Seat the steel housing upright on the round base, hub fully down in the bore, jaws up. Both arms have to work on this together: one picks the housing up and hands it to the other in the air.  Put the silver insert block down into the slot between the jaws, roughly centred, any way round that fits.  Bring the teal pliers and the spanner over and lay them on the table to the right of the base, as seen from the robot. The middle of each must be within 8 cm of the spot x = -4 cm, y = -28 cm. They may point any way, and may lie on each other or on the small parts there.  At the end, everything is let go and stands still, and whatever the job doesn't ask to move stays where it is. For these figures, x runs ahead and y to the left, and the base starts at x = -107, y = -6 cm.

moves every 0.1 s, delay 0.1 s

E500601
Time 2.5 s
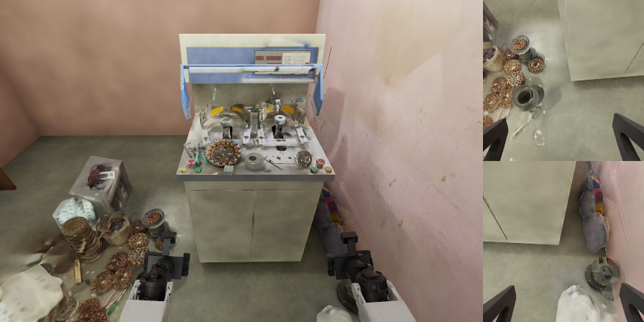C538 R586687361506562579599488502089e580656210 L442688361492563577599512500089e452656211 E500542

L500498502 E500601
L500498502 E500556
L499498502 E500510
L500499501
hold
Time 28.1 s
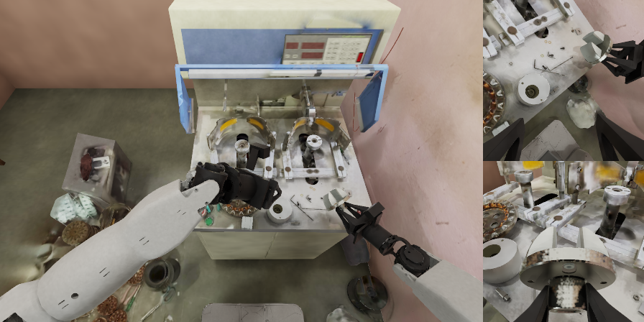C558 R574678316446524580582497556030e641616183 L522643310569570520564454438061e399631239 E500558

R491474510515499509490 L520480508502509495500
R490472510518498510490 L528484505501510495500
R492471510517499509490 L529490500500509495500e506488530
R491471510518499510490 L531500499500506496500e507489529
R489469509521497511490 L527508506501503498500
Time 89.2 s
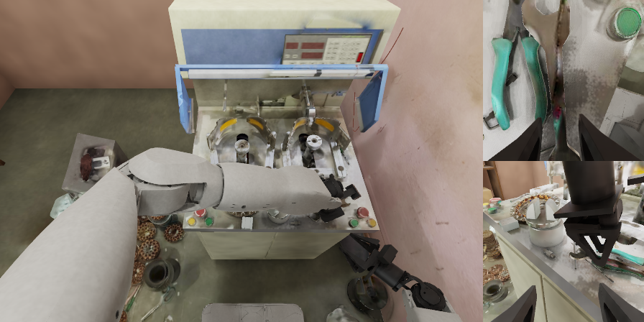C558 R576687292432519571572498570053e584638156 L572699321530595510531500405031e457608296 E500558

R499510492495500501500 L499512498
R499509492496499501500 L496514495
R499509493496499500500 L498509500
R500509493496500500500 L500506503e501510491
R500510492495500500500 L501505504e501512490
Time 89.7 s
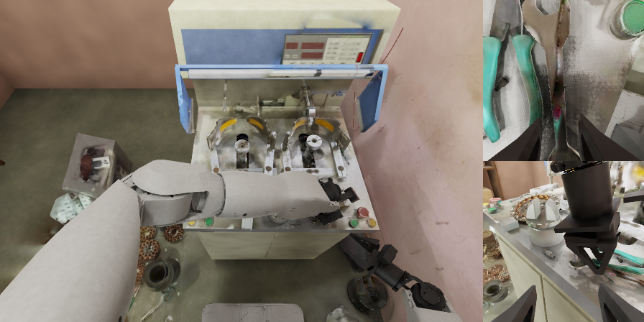C558 R576687292432519571572498570053e584638156 L572704321530595510532500405031e457612293 E500558

R499510492495500500500 L499509500
R499509493496500501500 L497508496
R499509493496500501500 L498503499
R500509493495500500500 L498503499
R499509492495500500500 L498503499
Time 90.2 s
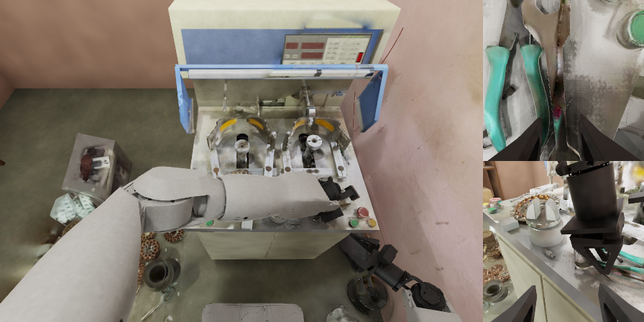C558 R576687292432519571572498570053e584638156 L573705321531595510532500405031e458614291 E500558

R499509493496500500500 L497502499
R499509493496499500500 L497502499
R499510492496499501500 L497503499
R500510492495500501500 L498502499
R500509493495500500500 L497502499
R499509493496500500500 L497503499
R499509493496500500500 L497503499
R499510492495500500500 L497502499
R499510492495500501500 L497502499
R499509492496499501500 L497502499500501501514
R500509493496499500500 L498502499500501501512
R500509493496500500500 L497502499500501501511
R499509493495500500500 L498501501
R499509492495500500500 L499500502
R500509493496500501500
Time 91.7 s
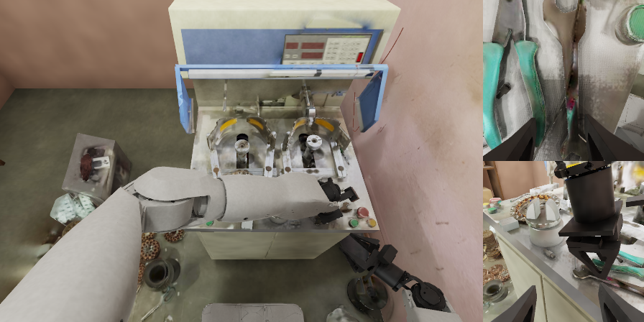C558 R576687292432519571572498570053e584638156 L572706320530595509532499405041e458614291 E500558

R499510493496500501500
R499510493496500500500 L498485501
R499509492495500500500 L498471501
R499509492495500500500 L500452500
R499509492496499501500 L499441505
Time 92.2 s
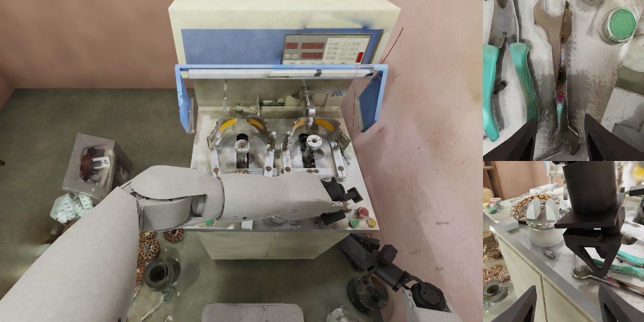C558 R576687292432519571572498570053e584638156 L573697318530595508531499405041e455612293 E500558

R499509492496499501500 L491440504502497499500
R500510493496500500500 L485441503503495498500
R499509493495500500500 L472461499505493497500
R499509493495500500500 L463482496506490496500e455497494
R499509493496500500500 L459497490504489496500e454502488
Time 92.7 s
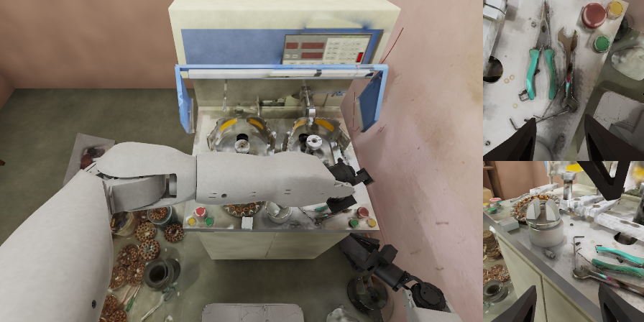C558 R576687292432519571572498570053e584638156 L566672320534592520541505409041e442605297 E500558

R499510492496500500500 L458504486503489497500
R499510492496499501500 L461501490505488495500
R500510492495500501500 L463501489504489495500
R500509493496500500500 L462503489504489496500
R499509493496500500500 L461502491505488495500
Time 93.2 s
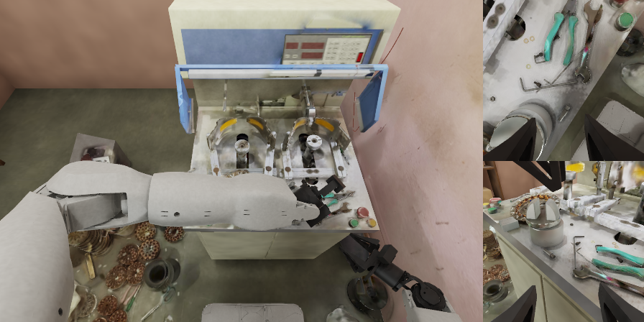C558 R576687292432519571572498570053e584638156 L547674314535588532558507419041e422609287 E500558

R499509493495500500500 L462501491506488495500e463517464
R499509493495500501500 L461502490505488496500e464520458
R499510492496499501500 L460504487505487496500
R500509493496500500500 L461506483504489496500
R500509493495500500500 L461505486504489496500e467512456
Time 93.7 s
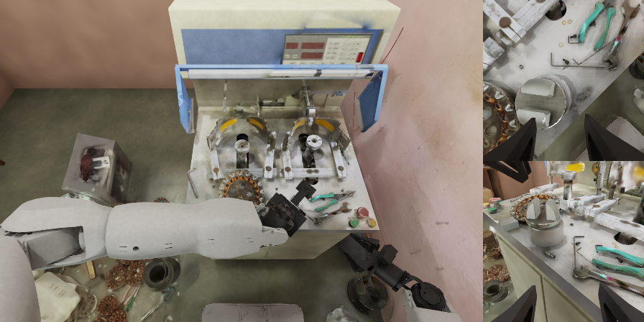C558 R576687292432519571572498570053e584638156 L530674310534581548574509433041e405616271 E500558

R499509492495500500500 L461501490505488495500e469513452
R499510492496500500500 L459502489505487495500e469511450
R499509493496500501500 L457507482505486495500e469506451
R499509493496499501500 L455511482505486496500
R499510493495499500500 L464509487504489496500
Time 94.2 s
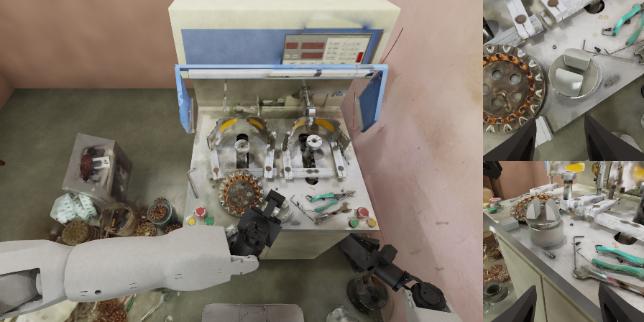C558 R576687292432519571572498570053e584638156 L512675306529572563587507451041e393620253 E500558

R500509493495500500500 L471514492505487495500e488508460
R499509492496500500500 L473520495508484495500e498520448
R499510492496500500500 L483530492507483494500e510532440
R499510492495500501500 L487540487505484494500e516533441
R499509493495500501500 L490541489505485494500e520532444
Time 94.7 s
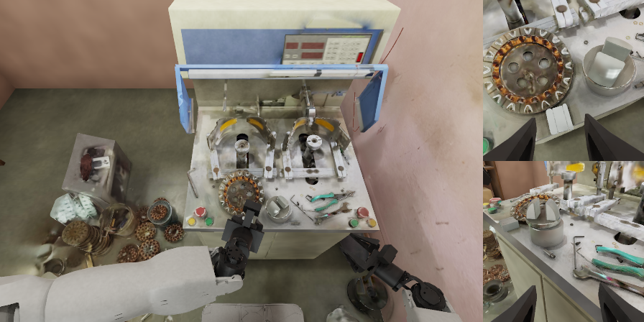C558 R576687292432519571572498570053e584638156 L503681306522565573594505467041e390624237 E500558

R500509493496500500500 L493536492505486495500e522529450
R500509493496500500500 L495528493504490497500e519523457
R499510492496499500500 L498524491502493497500e518519462
R499510492495499501500 L500519491501495498500e515515469
R499509493495500501500 L501514493500496499500
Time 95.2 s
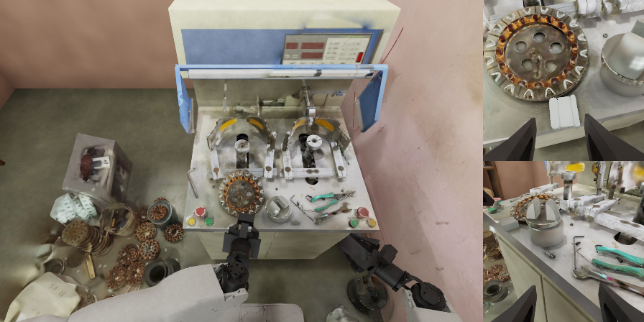C558 R576687292432519571572498570053e584638156 L501692305514559579598501481041e396633221 E500558

R499509493496500500500 L501509495501497499500
R499509492496500500500 L500505501502497498500e513509477
R499510492495500500500 L499505502502497499500e515510471
R500510492495500500500 L500511495500497499500e517510470
R499509493496500501500 L504512488
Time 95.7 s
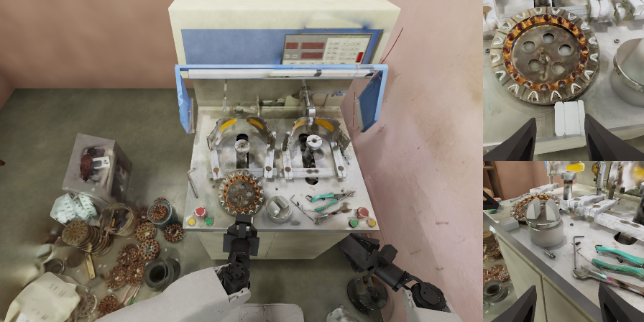C558 R576687292432519571572498570053e584638156 L501694307511556582599499487041e401638213 E500558

R499509493496499501500 L502505492
R499509493496499500500 Le503501493
R500509493496500500500 L497497504e502500495
R499510492495500500500 L498499501
R499509492495500500500 L501500497
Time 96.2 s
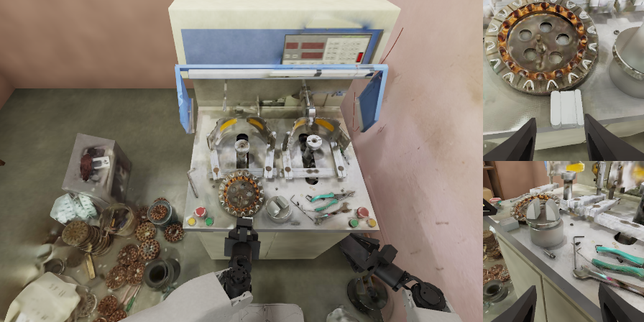C558 R576687292432519571572498570053e584638156 L501696305511557582599499488041e404639208 E500558

R500509492496500501500 L501500497
R499510493496500501500 L501499498
R499510493495500500500
R499509493495500500500
R499509492496500500500
R499509492496499500500
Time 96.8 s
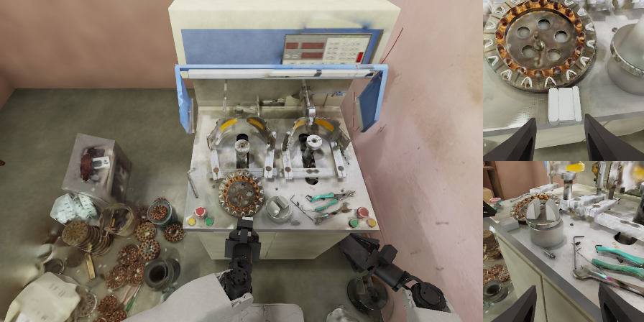C558 R576687292432519571572498570053e584638156 L501696305511557581599499487041e404639208 E500558

R499509493496499501500
R500510493495500501500
R499510493495500500500 L502508502500499500512
R499509492496500500500 L503515503500498500512
R499509492496500500500 L504513503500499500507e520509483
R499510492495500501500 L504509504e521509479
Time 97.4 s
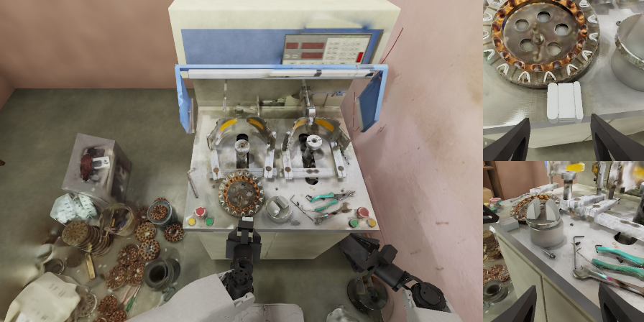C558 R576687292432519571572498570053e584638156 L502700306511557582599500487052e407641206 E500558

R500510493495500501500 L503511501
R500509493496500500500 L504514498498499500500
R499509493496500500500 L500509503e515505487
R499509492496499500500 L500503503e515504483
R499509493495499501500 L501505499
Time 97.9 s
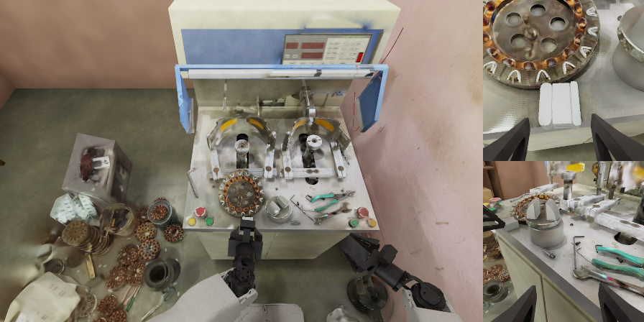C558 R576687292432519571572498570053e584638156 L501703309508556582599500490052e414644200 E500558

R499510493495500501500 L504508497
R500509493496500500500 L500508503e512502491
R499509492496500500500 L499505505e514503489
R499509492496500500500 L501502501
R499510492495500500500 L504502497
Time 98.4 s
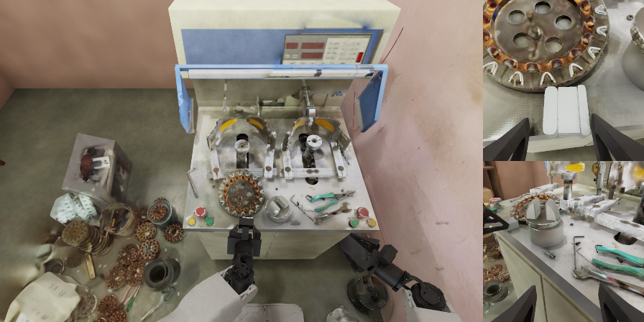C558 R576687292432519571572498570053e584638156 L503706309509557582599500490052e419645196 E500558

R499510493495500501500
R499510493496500501500
R499509493496500500500
R499509492495499500500
R499509492495499501500
R500509493496500500500
R500509493496500500500
R499510492496500501500
R499510492495500501500
R499509493495500500500
R499509493496500500500
R500509493496500500500 L500499500500500500460
R499509493496500501500 L500499500500500500460
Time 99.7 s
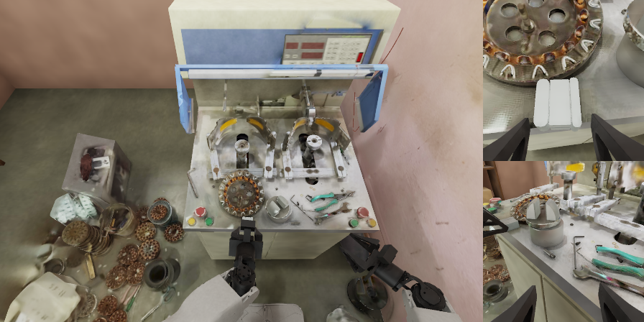C558 R576687292432519571572498570053e584638156 L503707308509557581599500489038e419646195 E500558

R499510492495499501500 L500499500500500500462
R499510492495499500500 L500499500500500500464
R500509493496500500500 L500499500500500500464
R499509493496500500500 L500499500500500500464
R499509492495500500500
R499509492495500501500
R499510493496500501500
R500510493496500500500
R499509493496500500500
R499509492495500500500
R499509492495499501500
R499510492496499501500
R500510493496500500500
R499509493495500500500
R499509492495500500500
R499509492496500500500
R499509493496500501500
R499510493496499501500 L500486500
R499510493495500500500 L500472500499501500490
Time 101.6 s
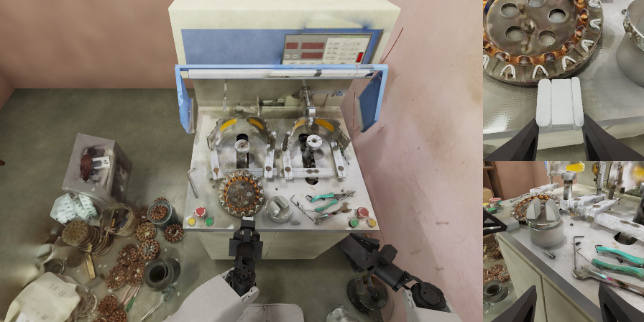C558 R576687292432519571572498570053e584638156 L503707308509558581599500489037e418645195 E500558

R500509492495500500500 L501462499496506502490
R499509492496500500500 L500457500493511504490e490494494
R499509493496500500500 L497460501492513505490e491495497
R499510493495500501500 L497461501493512505490
R500510493495500501500 L509467496491514505490
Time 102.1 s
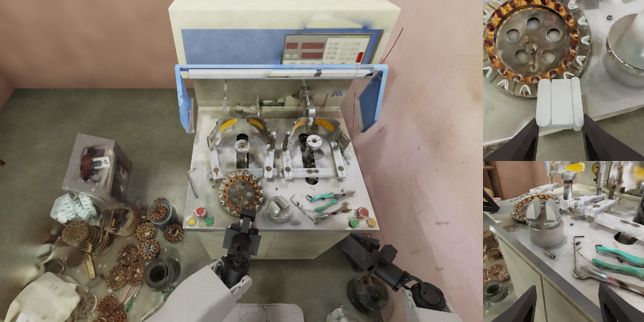C558 R576687292432519571572498570053e584638156 L502691306517570569596505471037e414644197 E500558

R500509492496499500500 L510467502491514505490
R499509492496499500500 L511466513492513505490
R499509493496500500500 L514466518493513505490
R500509493495500500500 L520468521493513504490
R499509493495500501500 L525469523493514504490e469470612
